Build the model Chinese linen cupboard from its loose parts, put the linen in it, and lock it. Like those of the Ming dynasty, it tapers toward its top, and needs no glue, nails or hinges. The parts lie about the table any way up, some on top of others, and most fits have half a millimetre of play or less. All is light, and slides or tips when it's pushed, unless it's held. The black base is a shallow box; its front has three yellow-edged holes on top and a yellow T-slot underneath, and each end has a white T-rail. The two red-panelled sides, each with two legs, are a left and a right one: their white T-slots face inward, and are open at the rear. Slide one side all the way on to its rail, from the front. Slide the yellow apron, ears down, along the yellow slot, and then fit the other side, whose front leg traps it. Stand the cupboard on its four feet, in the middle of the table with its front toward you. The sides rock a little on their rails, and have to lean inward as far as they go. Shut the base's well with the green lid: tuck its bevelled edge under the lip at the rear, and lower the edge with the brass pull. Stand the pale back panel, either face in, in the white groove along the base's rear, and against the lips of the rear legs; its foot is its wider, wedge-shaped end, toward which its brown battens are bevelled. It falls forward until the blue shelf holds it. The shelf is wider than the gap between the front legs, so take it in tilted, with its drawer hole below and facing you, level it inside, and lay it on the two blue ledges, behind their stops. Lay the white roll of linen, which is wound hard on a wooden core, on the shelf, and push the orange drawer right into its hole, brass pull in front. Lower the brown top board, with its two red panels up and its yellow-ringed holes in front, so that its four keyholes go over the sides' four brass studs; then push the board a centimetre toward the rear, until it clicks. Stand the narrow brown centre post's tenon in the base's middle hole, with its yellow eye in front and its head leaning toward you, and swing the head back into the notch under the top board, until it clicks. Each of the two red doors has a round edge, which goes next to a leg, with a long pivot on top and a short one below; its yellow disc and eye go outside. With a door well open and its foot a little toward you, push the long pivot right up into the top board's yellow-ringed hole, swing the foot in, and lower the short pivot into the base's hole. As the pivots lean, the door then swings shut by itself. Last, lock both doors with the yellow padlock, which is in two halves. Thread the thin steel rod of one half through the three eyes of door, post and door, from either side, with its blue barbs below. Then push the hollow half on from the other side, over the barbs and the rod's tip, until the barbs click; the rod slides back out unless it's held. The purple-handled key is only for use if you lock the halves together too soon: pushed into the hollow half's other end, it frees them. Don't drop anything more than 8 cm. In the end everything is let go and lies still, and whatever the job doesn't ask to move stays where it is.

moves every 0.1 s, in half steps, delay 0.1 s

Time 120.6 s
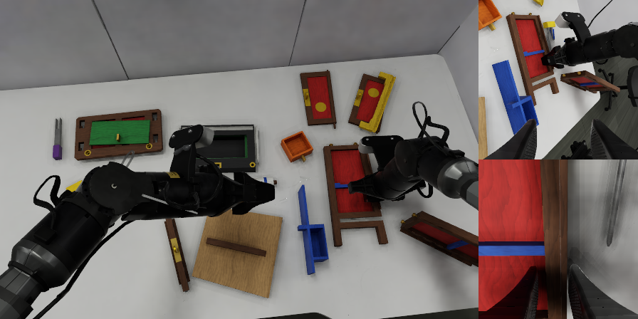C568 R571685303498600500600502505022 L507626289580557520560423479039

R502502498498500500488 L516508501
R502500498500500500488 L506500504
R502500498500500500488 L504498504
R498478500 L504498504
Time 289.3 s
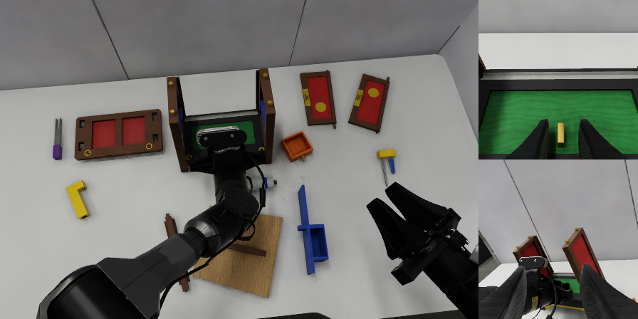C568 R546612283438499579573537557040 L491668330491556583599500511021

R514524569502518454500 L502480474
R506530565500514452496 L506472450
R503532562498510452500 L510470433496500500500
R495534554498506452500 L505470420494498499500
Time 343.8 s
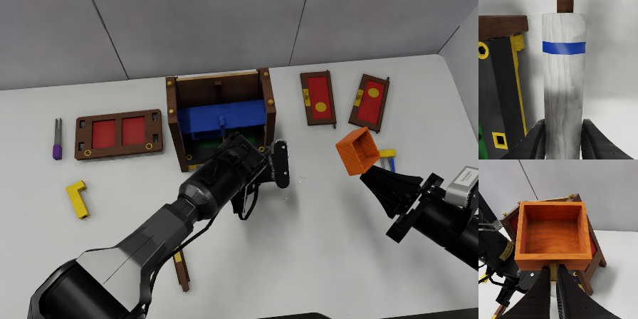C568 R546622294427517566567540563004 L498668309498597524505524403025

L483358509536508503490
L479358516538506501490
L474360528538498499490
L467362535538494497490
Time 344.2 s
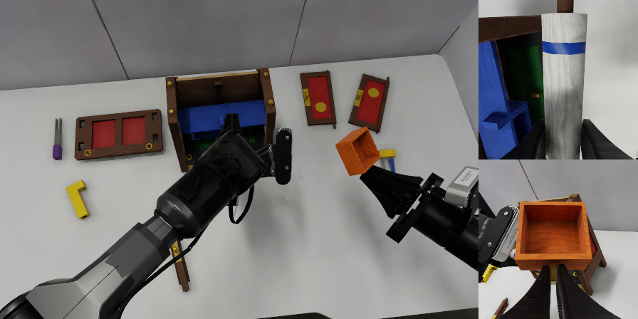C568 R546622294427517566567540563004 L496649310498592540499540408025

L459376555538486497490
L452384572538480497490
L455438578530480499490
L459488575520482500490
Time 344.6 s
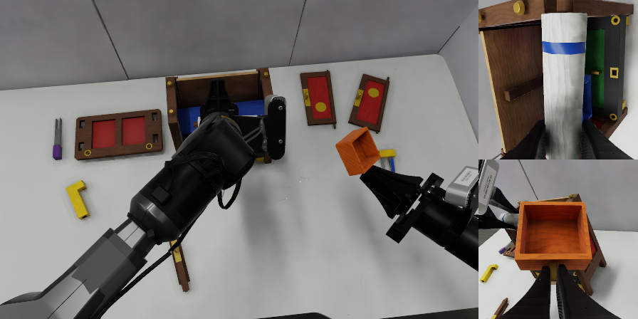C568 R546622294427517566567540563004 L492631318497582557503557418025

L475520554510488501490
L490538543506494501490
L501536534506498499490
L503528530506500497490
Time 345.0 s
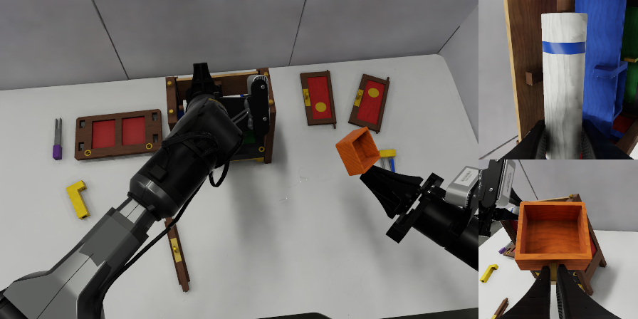C568 R546622294427517566567540563004 L485633328490578562509562422025

L504524526506500497490
L502524522
L502522518
L501516514
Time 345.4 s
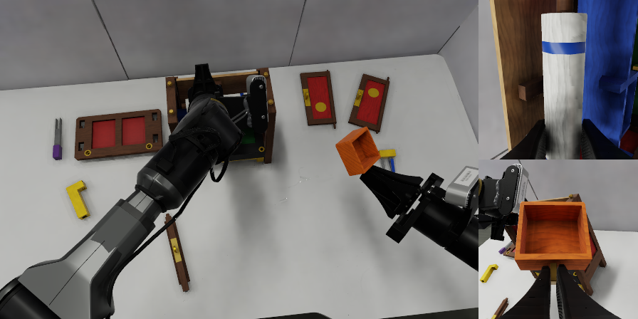C568 R546622294427517566567540563004 L485639333491577563510563423025

L501512512
L503510512
L503510512
L503510510
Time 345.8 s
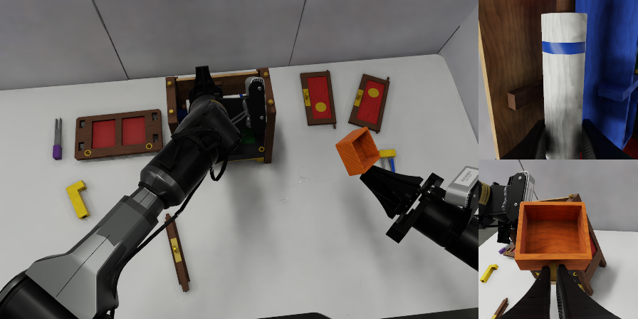C568 R546622294427517566567540563004 L485642334491577563510563423025

L503508512
L503502508
L503498506
L504492504
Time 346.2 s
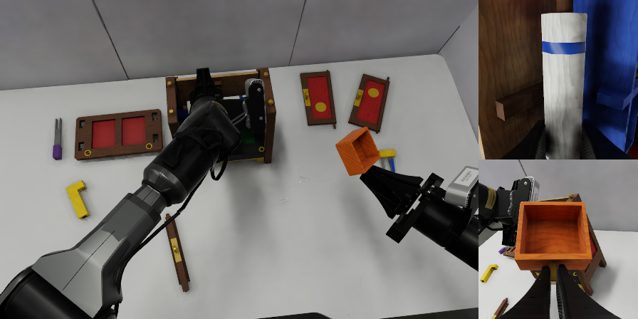C568 R546622294427517566567540563004 L485645335491577563510563423025

L504492504
L504492504
L504492504
L502492502
L502494502
hold
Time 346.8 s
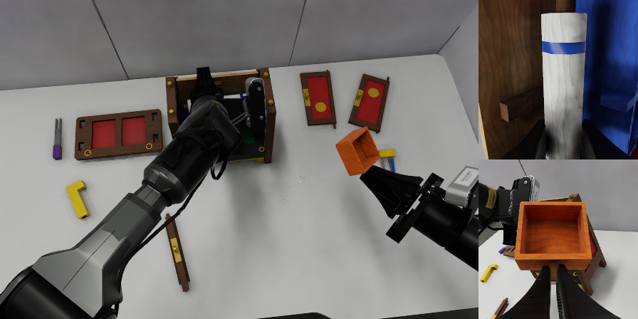C568 R546622294427517566567540563004 L485644336491577564510564424025

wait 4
L500504500
L500512502
L500518502
L500520504
L498520504
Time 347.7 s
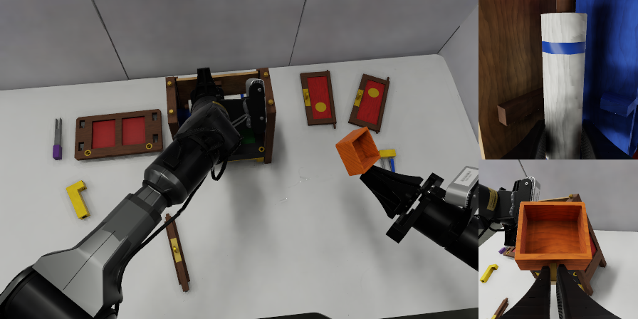C568 R546622294427517566567540563004 L485645336492576564510565425025

L498522504
L498526504
L496528504
L496524502
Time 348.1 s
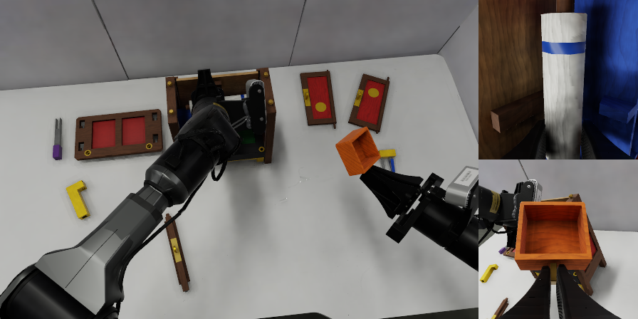C568 R546622294427517566567540563004 L485647337492576565510565425025

L496518502
L498514500
L498512500
L498512500
L498512500
L498510500
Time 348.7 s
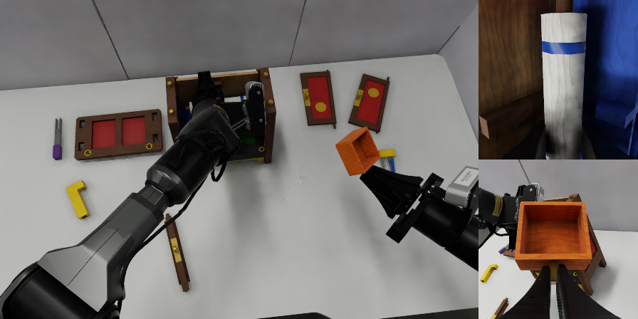C568 R546622294427517566567540563004 L485648337492576565510565425025

L498506500
hold
hold
hold
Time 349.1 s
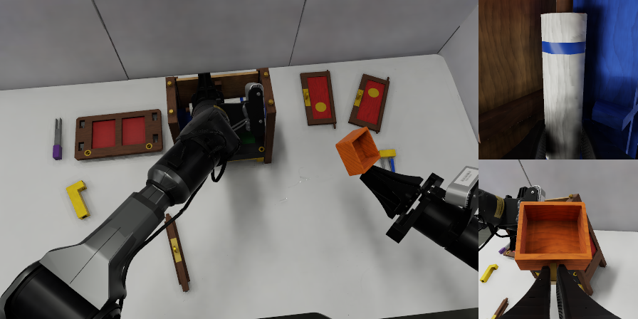C568 R546622294427517566567540563004 L485649337492576564510565424025

L500500500500500500514
L500500500500500500507
L500500500500500500505
hold
hold
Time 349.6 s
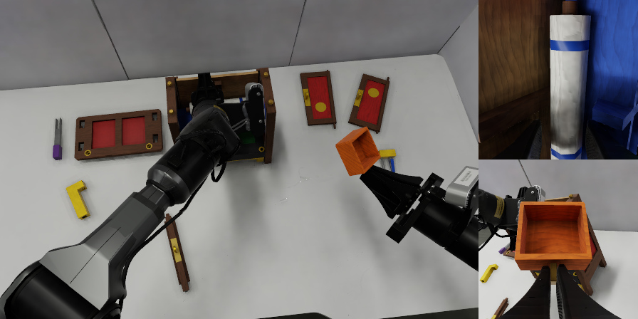C568 R546622294427517566567540563004 L485649337492576564510565424032

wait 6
L503474492
L505448484
R482514519495500494497 L506432476
R463528539487498487497 L509422469
R464530543487500485497 L509438471
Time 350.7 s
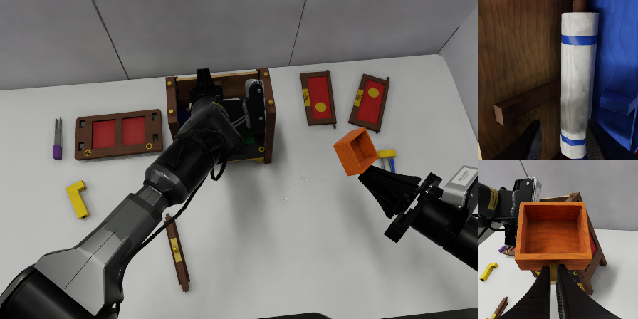C568 R545623294427518566567540563004 L485645336491576564509565425032

R454530540487500483497 L507442466
R439530531488498481497 L505438462
R425532530486498479497 L506430458
R450524524489500485497 L507444466
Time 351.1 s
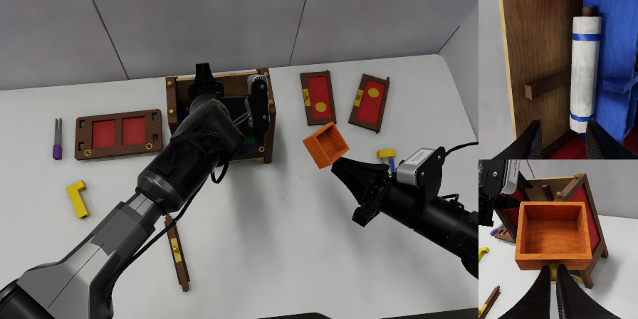C568 R535628300428531561569535564004 L485636332491576565510565425032

R450526520489504485497 L491458463491502493500
R440532517492504481497 L476470456483502488500
R424536516490502477497 L464474449477502486500
R446528515491504483497 L469482459481500488500
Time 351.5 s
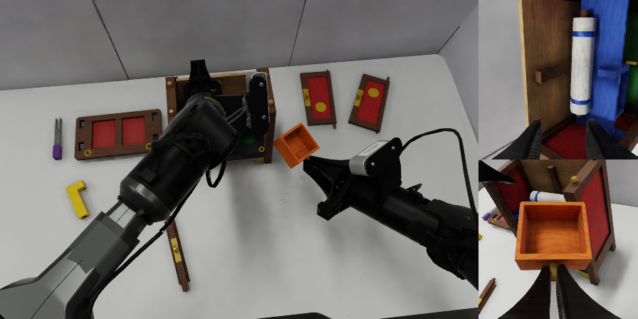C568 R525633302431542559572530563004 L484629327495578562511562422032

R447528511491510483497 L467492459479500486500
R439534509492512481497 L464498457477502482500
R427540508492512475497 L462500449474502478500
R425542504492520475497 L463498445474502474500
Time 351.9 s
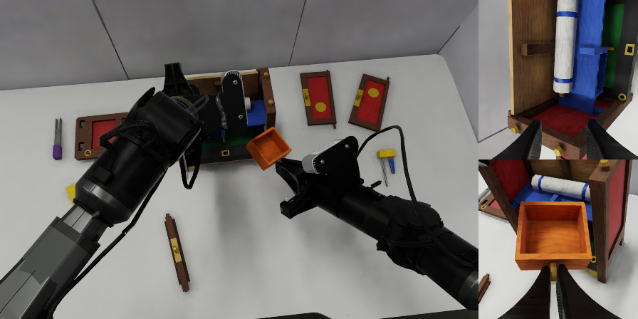C568 R514638303437551559576524560004 L478628321501585553516552416032

R428544500492526475497 L463496443476502470500
R440538499494526477497 L470494447480502472500
R442540495496532480497 L473490445483502466500
R443542489498538478497 L473486441483502460500
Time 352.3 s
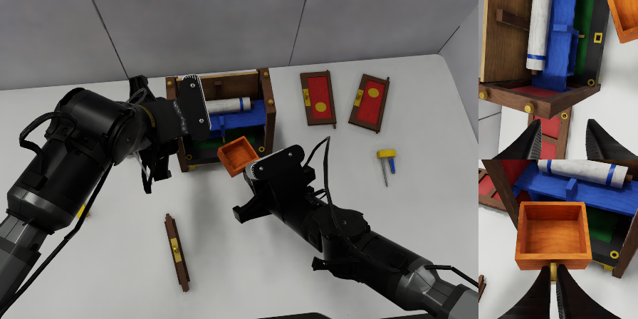C568 R503644302449560562583516553004 L471628314511590543523540411032

R459530490499530484497 L484486456489502469500
R465528491501536484497 L486480457493500465500
R465530489503542486497 L484476452493496459500
R458536500505548488497 L481472444494494453500
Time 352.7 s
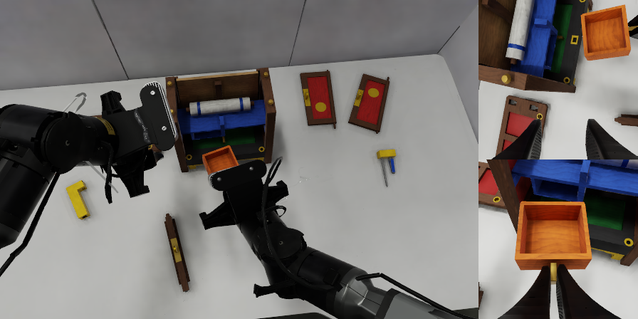C568 R493650299468565569593507537004 L465627306529589535532526409032

R459540513507548491497 L479468446498492450500
R473536536505536492497 L480466450502488450500
R487532553503522494497 L482464454506486450500
R497518556502512498497 L483464460508482453500
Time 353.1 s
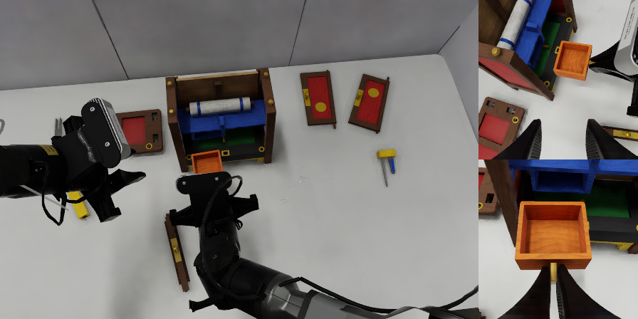C568 R486656300485565575598501519004 L460624298546582535542515410032

R503506556502506498497 L483466462510482453500
R503500538 L483468466514478455500
R500498520 L481470468516476455500
R499500506 L480470472518474457500
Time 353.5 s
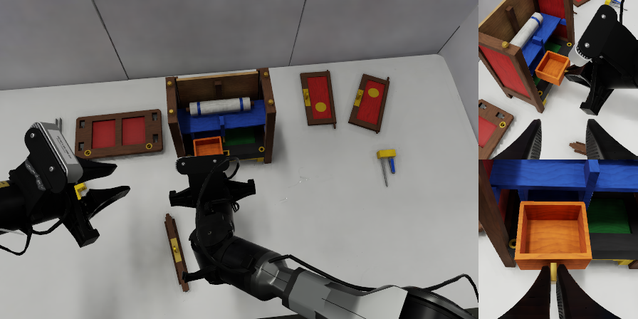C568 R485658309489564576599500514004 L456620291559567544555506417032

L478470474520474460500
L478470480521474464500
L479470484521474470500
L483472488518480475500
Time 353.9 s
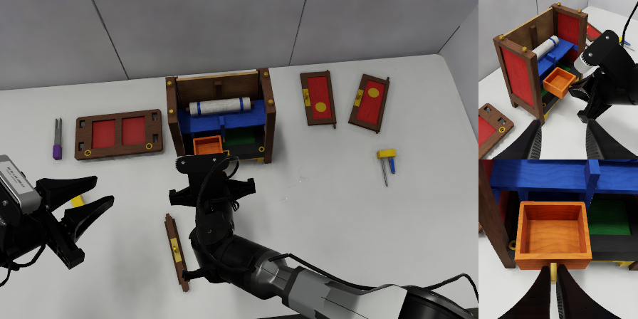C568 R485658309489564576599500514004 L451617286563548561570498428032

L485474493518484481500
L488476495515486485500
L490476495515488487500
L490478495513490489500
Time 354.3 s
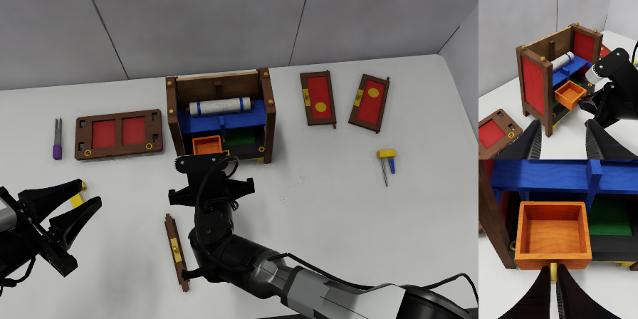C568 R485658309489564576599500514004 L447616285560539570577497436032

L488478495513490489500
L490480497513490491500
L498482498509494493500
L502484498506498495500
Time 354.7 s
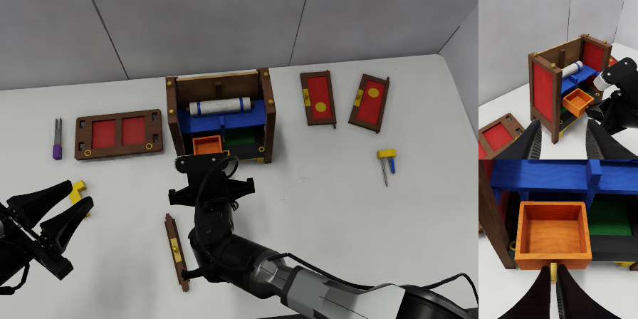C568 R485658309489564576599500514004 L445614284556532576581496442032

L502488498506500497500
L504488498504500496500
L506488499
L504490498
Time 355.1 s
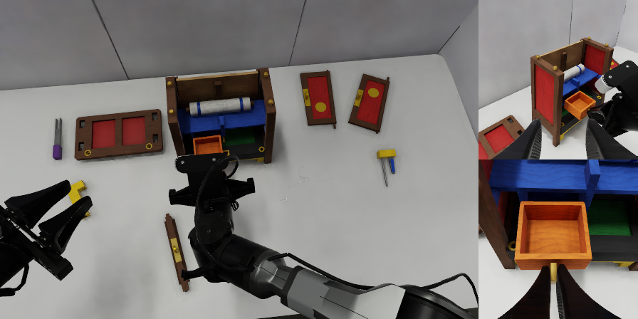C568 R485658309489564576599500514004 L445614284556531577582496442032

L502494500
L502496498
L504498498
L504498498
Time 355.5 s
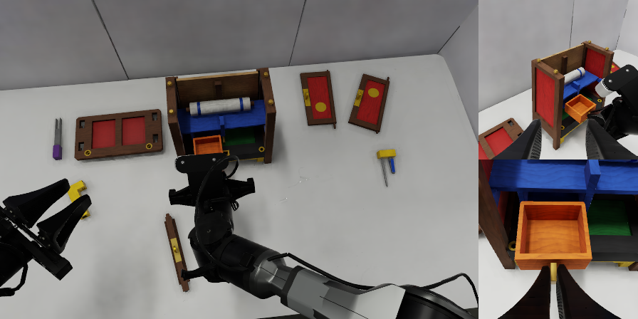C568 R485658309489564576599500514004 L445613284556530578582496443032

hold
R499500506502502502497
R499502510
R499502512
R501502514
R501500510
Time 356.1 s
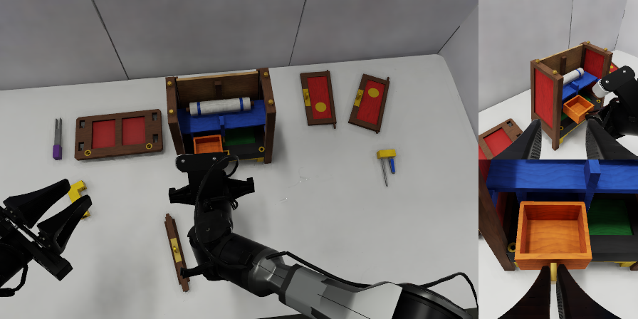C568 R485659310490564576599501513004 L445612284556529577582496442032

R499498506
R498498504
R498498504
R498498504
R498498504
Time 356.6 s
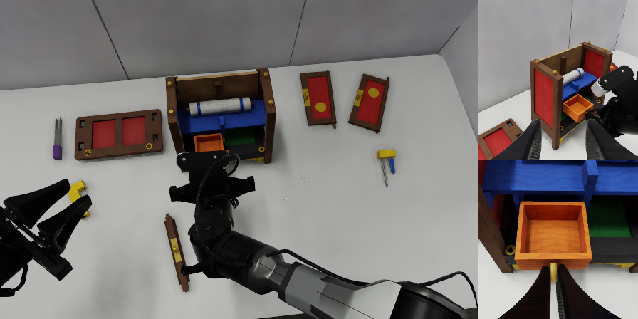C568 R486659311490564576599501512004 L445612284556529577582496442032

hold
hold
hold
hold
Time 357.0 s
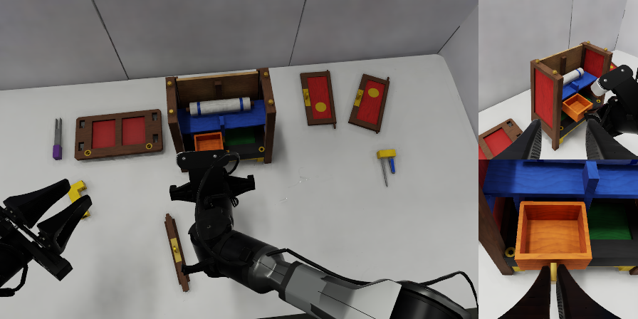C568 R486659311490564576599501513004 L445612284556529577582496442032

hold
hold
hold
R500498500
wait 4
R500504502
R499508506500498498497
R499508508
R499506508
R497502506
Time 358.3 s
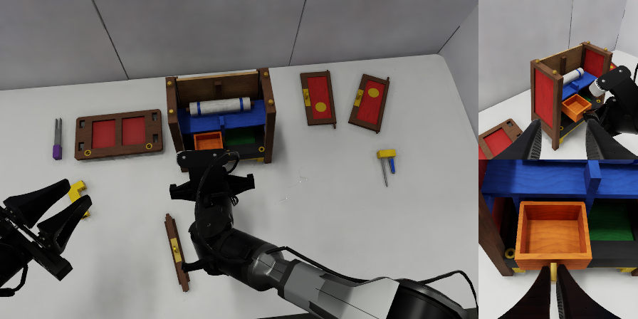C568 R485659312490564576599501513004 L445612284556529577582496442032

R500500500500500500497
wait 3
R501498494
R499496488
R499496486502500498497
R501496490
R502496496
R502496498
R502496498
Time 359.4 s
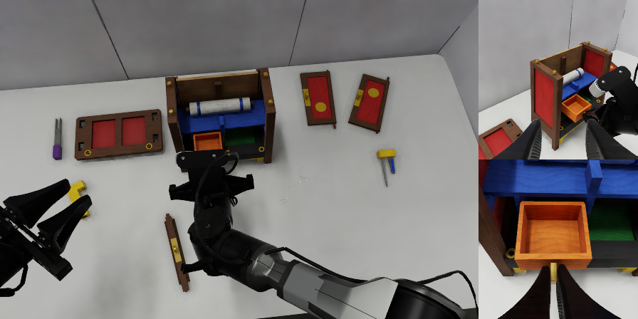C568 R485659312490563577599501513004 L445612284556529577582496442032

R502496498
R502496496
R502496496
R502496496
R502496498
R500496498
R500496498
R498498498
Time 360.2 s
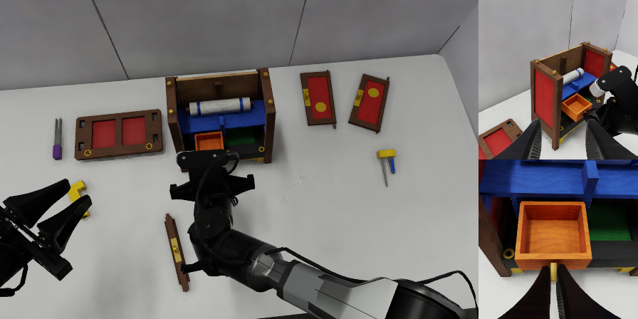C568 R486659312491563577599500512004 L445612284556529577582496442032

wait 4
R500498498500498502497
R500496496498498504497
R500498496
R498502498
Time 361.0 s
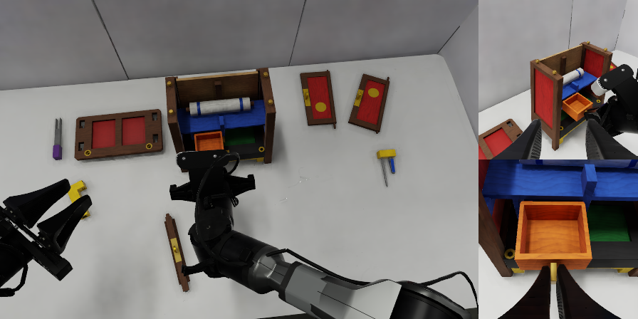C568 R486658311490563577599500513004 L445612284556529577582496442032

R498506498
R498506498
R500508498
R500506498
R500506498
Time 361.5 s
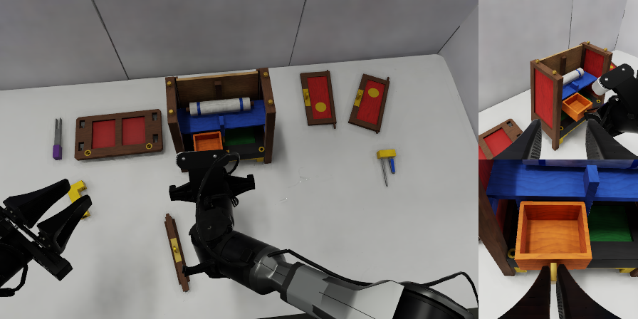C568 R485658311489563577599501514004 L445612284556529577582496442032

hold
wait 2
R498500500
R498502500
hold
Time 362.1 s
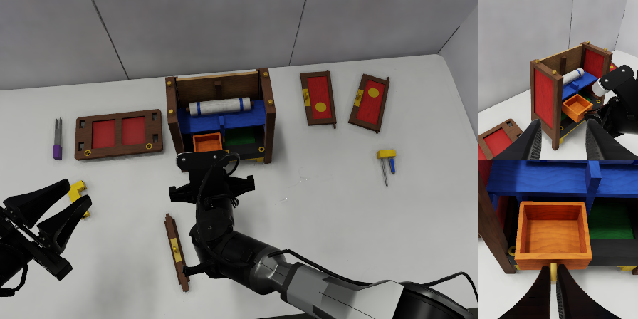C568 R485659311488564576599502514004 L445612284556529577582496442032

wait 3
R499500506502500498497
R503500510
R503500512
R501500514502502498497
R501500514
R501500514
R505500514
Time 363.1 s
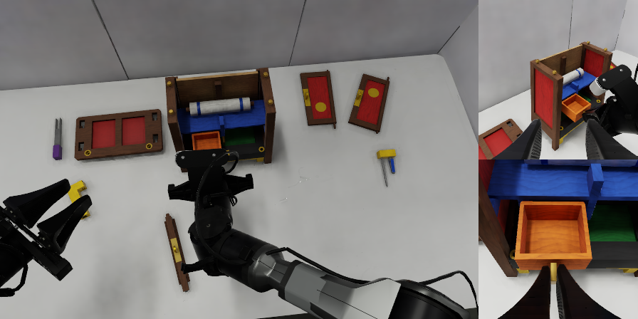C568 R484659312488563576599502514004 L445612284556529577582496442032

R505500514
R503502516
R500500518
R500500500500500500497
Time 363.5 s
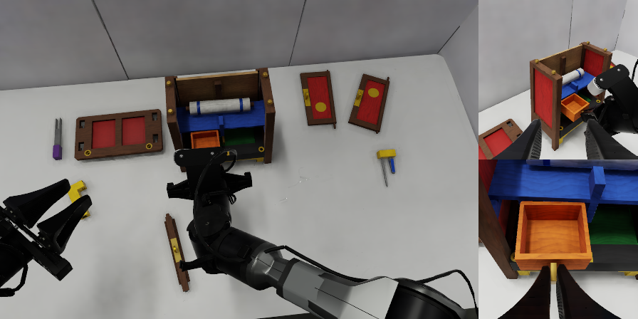C568 R484659313488563577599502514004 L445612284556529577582496442032

R500500500
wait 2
R500500496500502500497
R501500492500506500497
R503498488500508500497
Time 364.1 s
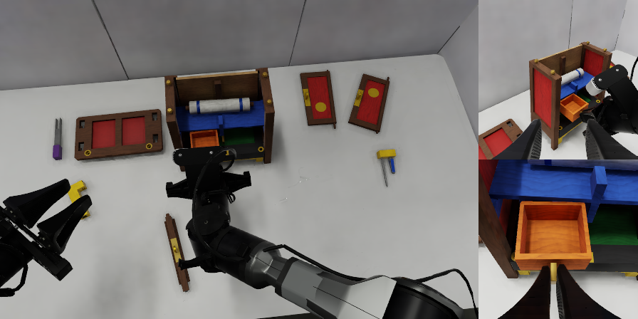C568 R484659313488563576599502514004 L445612284556529577582496442032

R505498488500510498497
R504498494500508498497
R504500502
R504502504
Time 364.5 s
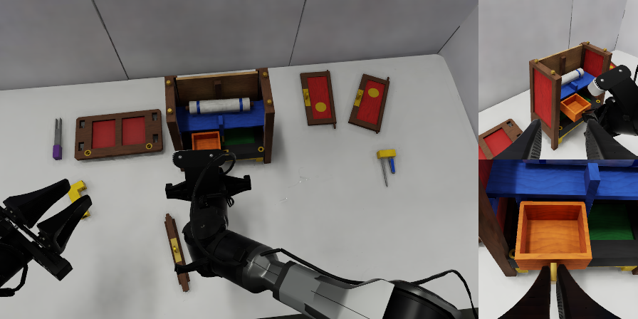C568 R484658312491563577599501510004 L445612284556529577582496442032

R504502504
R504502502
hold
R502502502
R501502506502502498497
R501502506
R501502508
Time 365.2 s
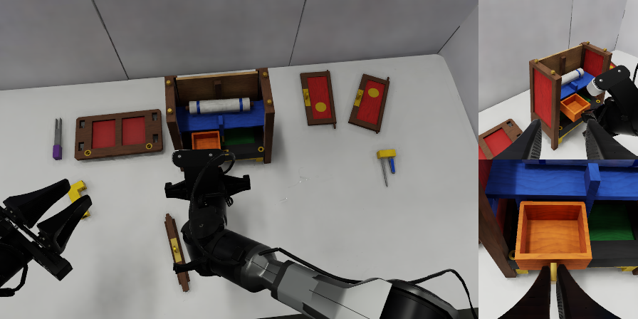C568 R484659312492563577600501510004 L445612284556529577582496442032

R501500510
R501498510
R503498512
R503498514
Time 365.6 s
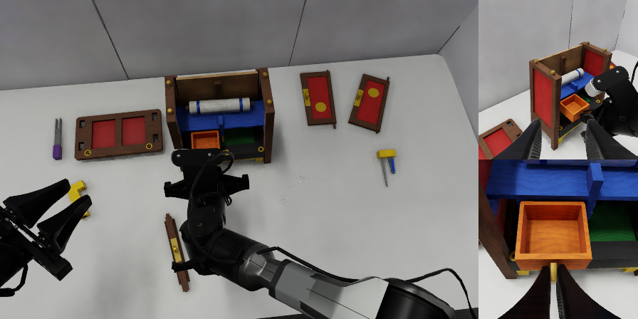C568 R484659313492563577600501509004 L445612284556529577582496442032

R501498516
R500500500
R500500500
hold
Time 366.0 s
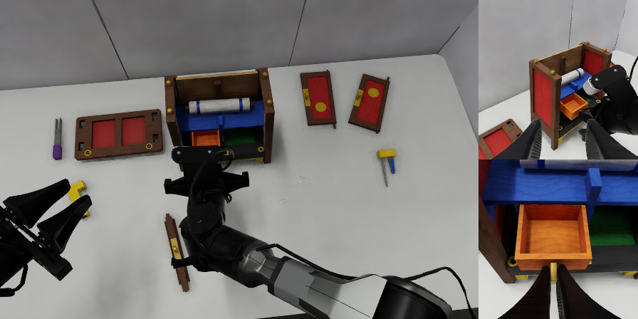C568 R484659314492563577600501509004 L445612284556529577582496442032

hold
R502496500500496500497
R502492500498492502497
R500496504498492500497
R497500508498494500497
R497502508
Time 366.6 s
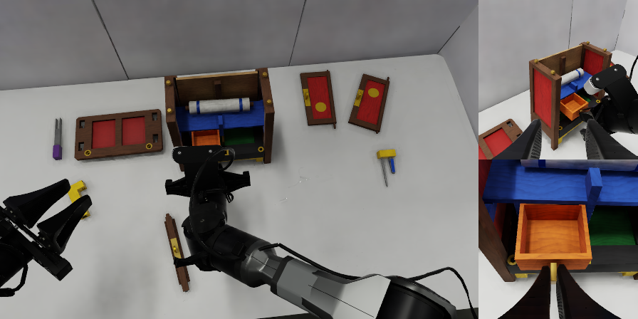C568 R484659314491563577599501510004 L445612284556529577582496442032

R495500508
R495500512
R495500514
R495500516
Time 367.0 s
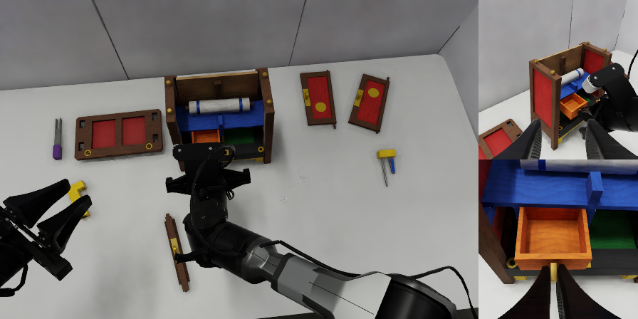C568 R484659315491564577599501511004 L445612284556529577582496442032

R497500516
R501500514500500500497
R501500510
R499500508
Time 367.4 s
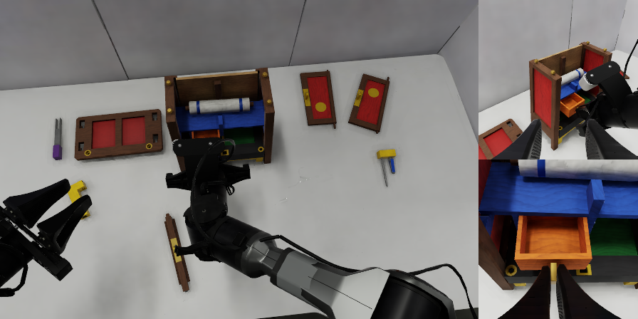C568 R484659317491564577599501511004 L445612284556529577582496442032

R499500506
R500500504
hold
hold
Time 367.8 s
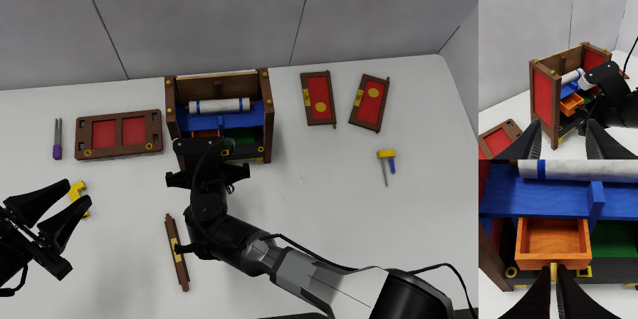C568 R484659317491564577599501511004 L445612284556529577582496442032

hold
hold
hold
hold
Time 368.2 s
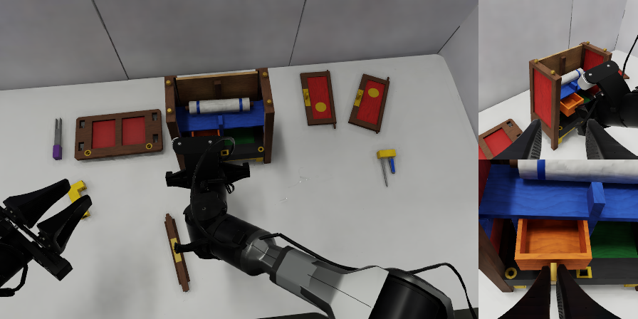C568 R484659317491564577599501511004 L445612284556529577582496442032

R500502502500500500514
R500500500500500500507
R500500500
hold
hold
